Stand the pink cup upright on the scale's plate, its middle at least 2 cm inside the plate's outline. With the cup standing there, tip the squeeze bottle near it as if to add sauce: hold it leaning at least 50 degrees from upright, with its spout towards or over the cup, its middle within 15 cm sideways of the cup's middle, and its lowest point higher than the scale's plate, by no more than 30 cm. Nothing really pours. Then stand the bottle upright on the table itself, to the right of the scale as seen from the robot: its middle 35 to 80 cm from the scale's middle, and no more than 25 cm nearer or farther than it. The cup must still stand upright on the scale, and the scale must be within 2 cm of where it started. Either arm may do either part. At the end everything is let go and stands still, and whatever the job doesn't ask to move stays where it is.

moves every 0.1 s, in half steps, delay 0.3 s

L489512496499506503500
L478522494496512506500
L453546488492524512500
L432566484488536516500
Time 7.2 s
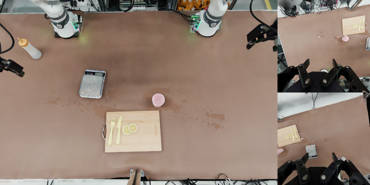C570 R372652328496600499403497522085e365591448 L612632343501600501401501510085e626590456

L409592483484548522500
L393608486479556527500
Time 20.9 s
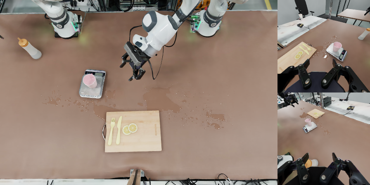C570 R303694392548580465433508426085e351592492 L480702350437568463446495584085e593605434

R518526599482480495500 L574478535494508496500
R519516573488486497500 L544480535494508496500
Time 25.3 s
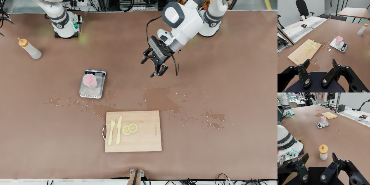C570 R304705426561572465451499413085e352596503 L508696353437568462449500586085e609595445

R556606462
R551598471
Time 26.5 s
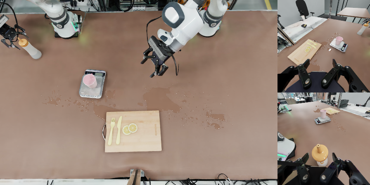C570 R314727417561572467453500412085e342593488 L508696352437568462449500586085e609595445

R508506499
R505502498
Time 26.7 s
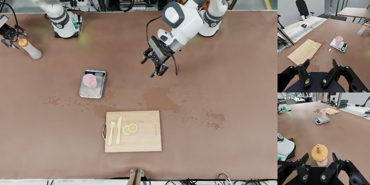C570 R314728417561572466452499412085e342593488 L508696353437568462449500586085e609595445

hold
hold
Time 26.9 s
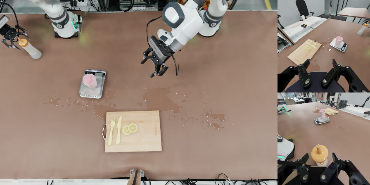C570 R315728417561571465451499413085e342593488 L508697353437568462449500586085e609595445

hold
hold
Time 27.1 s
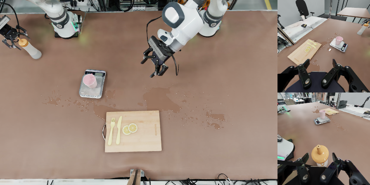C570 R315728417561571465451499413085e342593488 L508697353437568462449500586085e609595445

R499498498500498500460
R499498498500498500460
R497498499500500500460
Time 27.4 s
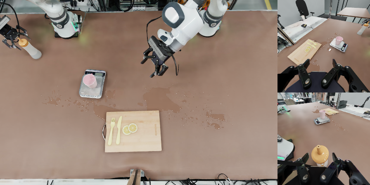C570 R316728417561571465451499413085e342593488 L508697353437568462449500586085e609595445

R498498501500500500460
R496498502500500500460
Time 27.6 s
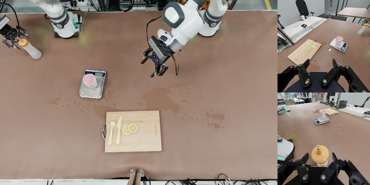C570 R316728417561571465451499413076e342593488 L508697353437568462449500586085e609595445

R496498502500500500460
R496498502500500500460
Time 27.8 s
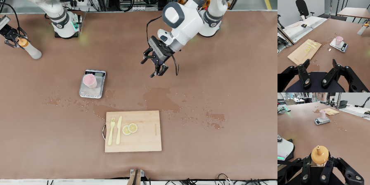C570 R316728417561571465451499413052e342593488 L508697353437568462449500586085e609595445

R496498502500500500460
R496498502
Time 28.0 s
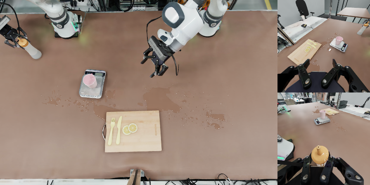C570 R316728417561571465451499413052e342593488 L508697353437568462449500586085e609595445

R496498502
hold
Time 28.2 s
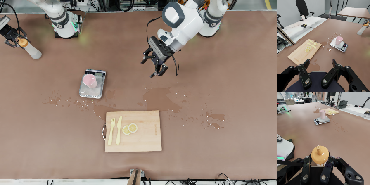C570 R316728417561571465451499413052e342593488 L508697353437568462449500586085e609595445

hold
R498484501
R498468501
R507436497
R518404492501498497490
R551390471499492498490
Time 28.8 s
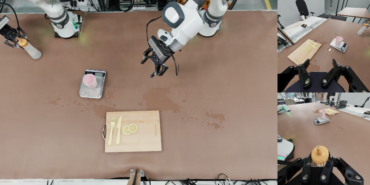C570 R315728417561571465451499413052e342593488 L508697353437568462449500586085e609595445

R578384448496490500490
R614402426496480500490
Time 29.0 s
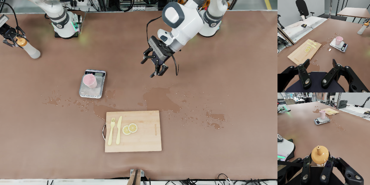C570 R315726417561572466452500412052e344593489 L508697353437568462449500586085e609595445

R644426415496474500490
R662454411498464501490
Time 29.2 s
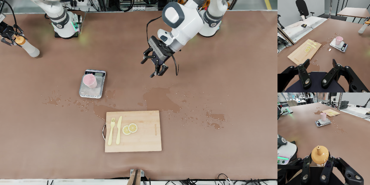C570 R317719415562572469454501411052e347593493 L508697353437568462449500586085e609595445

R673472406499458498490
R672486400499456503490
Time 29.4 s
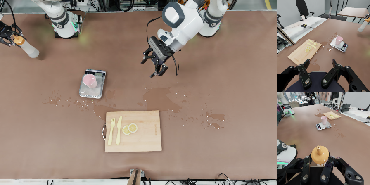C570 R324712408564571471459500409052e349595498 L508696353437568462449500586085e609595445

R667496398501454506490
R660506401504454520490
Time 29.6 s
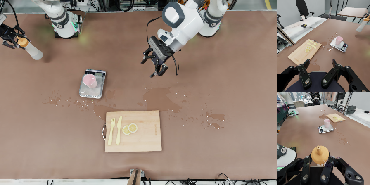C570 R332709404566571476465500406052e349595500 L508696353437568462449500586085e609595445

R649516401507456532490
R638522397506460554490
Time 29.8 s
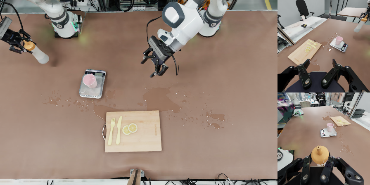C570 R348707394569571485480498402052e345595496 L508696353437568462449500586085e609595445

R635526395504464568490
R625528401499470581490
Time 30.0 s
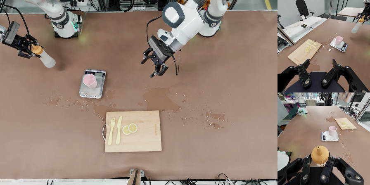C570 R361707387567573493493496400052e343594490 L509696353437568462449500586085e609595445

R611528410496476589490
R592526416490484592490
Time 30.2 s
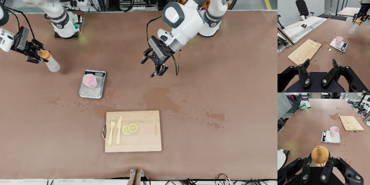C570 R372708380558581500504497400052e345592482 L509696353437568462449500586085e609595445

R580522419486492592490
R568520422483496591490
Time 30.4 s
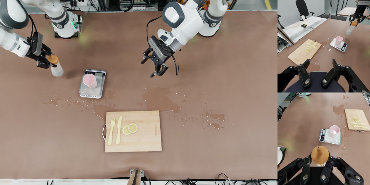C570 R380710375546589503511498401052e349590476 L509696353437568462449500586085e609595445

R564518422481500591490
R557516427481502585490
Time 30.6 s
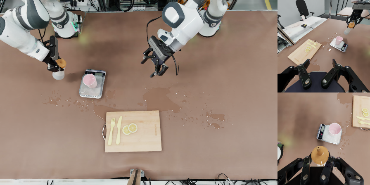C570 R390712369517598503519500402052e357589469 L509696353437568462449500586085e609595445

R550514430483502580490
R540510437484502568490
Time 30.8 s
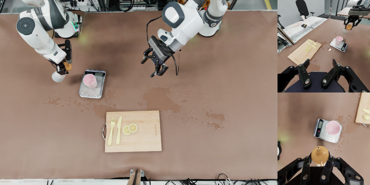C570 R396714364494600499520501402052e364589463 L508696353437568462449500586085e609595445

R531506441485502561490
R519500448486502548490
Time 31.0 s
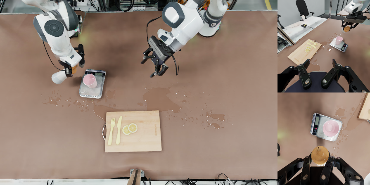C570 R401716361473596495521501402052e370590455 L508696353437568462449500586085e609595445

R511494456486502537490
R504488465488502523490
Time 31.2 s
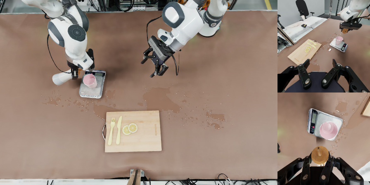C570 R404717359460592494521502402052e375592450 L508696353437568462449500586085e609595445

R497482473489502516490
R493476479490502511490
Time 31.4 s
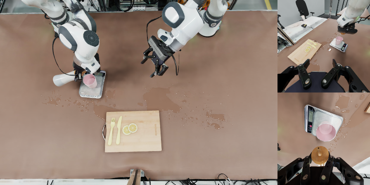C570 R407719356448585492520503402052e382596442 L508696353437568462449500586085e609595445

R490474483489500509490
R491476484491500509490
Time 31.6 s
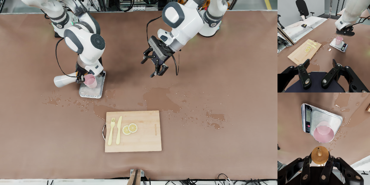C570 R408721355444582492520504402052e384597439 L508696353437568462449500586085e609595445

R492478486490500507490
R494482492492500506490
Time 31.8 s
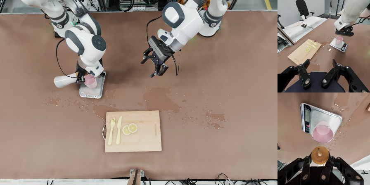C570 R408720354443582492519504402052e385598439 L508696353437568462449500586085e609595445

R498486495495500502490
R497490499
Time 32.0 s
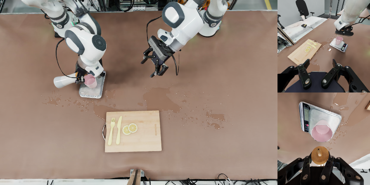C570 R407720353442581491519503402052e385598439 L508696353437568462449500586085e609595445

R498494501
R497496503
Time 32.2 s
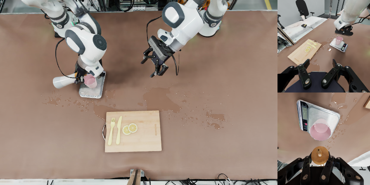C570 R407718352441580489519501402052e385598439 L508696353437568462449500586085e609595445

R497496503
R497496503
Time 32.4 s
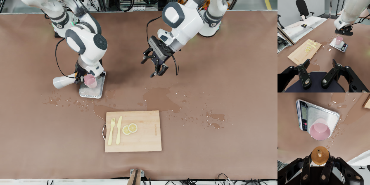C570 R407718352440580489519500402052e385598439 L508696353437568462449500586085e609595445

R497496503
R497496503
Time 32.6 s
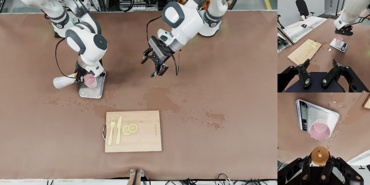C570 R407718352440580489519500402052e385598439 L508696353437568462449500586085e609595445

R497498503
R497500503
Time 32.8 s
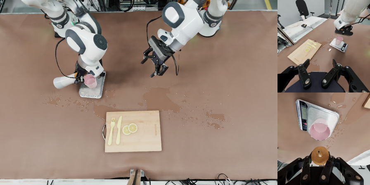C570 R407718352440580488519500402052e385598439 L508696353437568462449500586085e609595445

R498502505
R498504505
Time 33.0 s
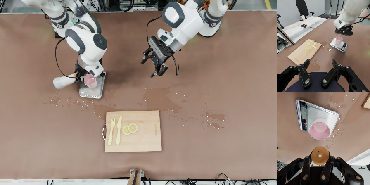C570 R407717352441580488519500402052e385598439 L508696353437568462449500586085e609595445

R497504503
hold
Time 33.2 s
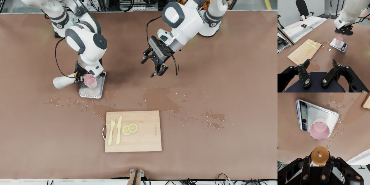C570 R407717352441580488519500402052e385598439 L508696353437568462449500586085e609595445

hold
hold
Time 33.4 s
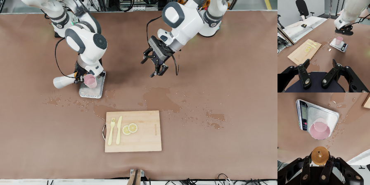C570 R407717352440579488519500402052e385598439 L508696353437568462449500586085e609595445

hold
hold
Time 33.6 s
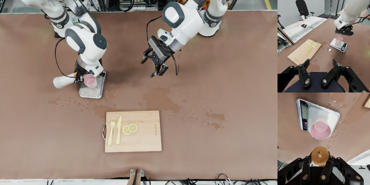C570 R406717353440579489519500402052e384597439 L508696353437568462449500586085e609595445

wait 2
R496498500501500493490
R491496500504500485490
R475490502507500466490
R461484506510500449490
R439478511515500430490
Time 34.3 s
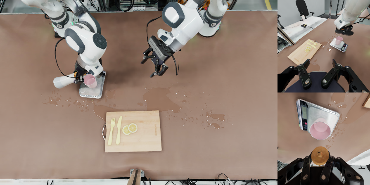C570 R406717352441580488519500402052e384597440 L508696353437568462449500586085e609595445

R424470516516502418490
R412466519515504410490
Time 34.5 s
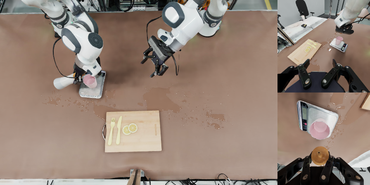C570 R405718352447584489520500402052e381596441 L508696353437568462449500586085e609595445

R410466518514508408490
R406470515510514408490
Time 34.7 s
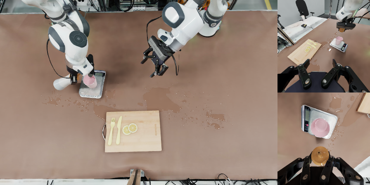C570 R401717351463592493520501402052e376593446 L508696353437568462449500586085e609595445

R406474509508520409490
R396476502503530413490
